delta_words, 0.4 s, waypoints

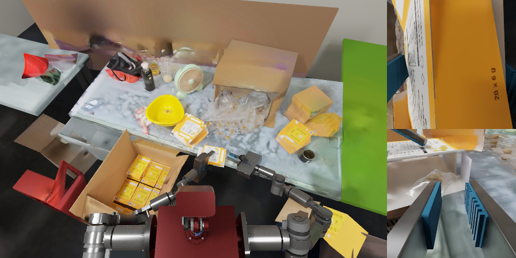R 187 1243 641, -79 26 56, 58 0 81, 21. L 73 1252 636, 54 47 70, -15 87 -47, 74. Camera 1264, -2 83 56, 100 3 0

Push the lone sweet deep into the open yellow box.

R down 1 away 13 ccw 8 close 1 L right 0 tipaway 0
